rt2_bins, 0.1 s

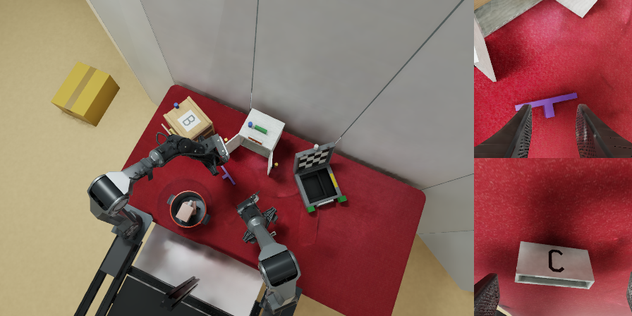R 189 -168 62, -10 -38 -92, 94 -35 4, 87. L 349 92 180, 25 -47 -84, -65 -73 21, 30. Camera 99 -110 1290, 24 13 -96, 42 -91 -1

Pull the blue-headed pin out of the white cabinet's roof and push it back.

0 128 128 128 128 128 128 31 138 126 129 123 123 122 179
